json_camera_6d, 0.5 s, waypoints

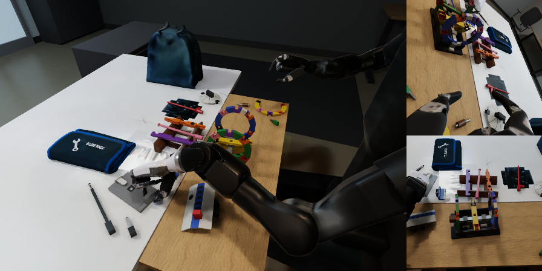R 269 -224 886, -79 62 -4, -61 -78 -11, 40, tips 9 87 177, 9 147 190, -6 89 119, -24 94 123, -44 99 121. L -148 174 663, -28 93 24, -82 -36 44, 28, tips -14 100 176, -12 151 179, 3 103 116, 23 104 115, 41 111 118. Camera 570, 0 -77 -63
{"right": {"position": [0.269, -0.224, 0.886], "rotation": [0.099, 0.068, -0.993, -0.611, -0.783, -0.115], "gripper": 0.040, "thumb": [0.009, 0.087, 0.177], "index": [0.009, 0.147, 0.190], "middle": [-0.006, 0.089, 0.119], "ring": [-0.024, 0.094, 0.123], "little": [-0.044, 0.099, 0.121]}, "left": {"position": [-0.148, 0.174, 0.663], "rotation": [-0.498, 0.070, -0.864, -0.821, -0.360, 0.444], "gripper": 0.028, "thumb": [-0.014, 0.100, 0.176], "index": [-0.012, 0.151, 0.179], "middle": [0.003, 0.103, 0.116], "ring": [0.023, 0.104, 0.115], "little": [0.041, 0.111, 0.118]}}

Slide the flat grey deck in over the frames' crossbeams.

{"right": {"position": [0.269, -0.223, 0.886], "rotation": [0.100, 0.068, -0.993, -0.612, -0.783, -0.115], "gripper": 0.044, "thumb": [0.009, 0.087, 0.177], "index": [0.009, 0.146, 0.190], "middle": [-0.006, 0.089, 0.119], "ring": [-0.024, 0.094, 0.123], "little": [-0.044, 0.099, 0.121]}, "left": {"position": [-0.148, 0.175, 0.663], "rotation": [-0.497, 0.071, -0.865, -0.821, -0.360, 0.443], "gripper": 0.000, "thumb": [-0.013, 0.106, 0.175], "index": [-0.012, 0.143, 0.177], "middle": [0.003, 0.103, 0.116], "ring": [0.023, 0.104, 0.115], "little": [0.041, 0.111, 0.118]}}
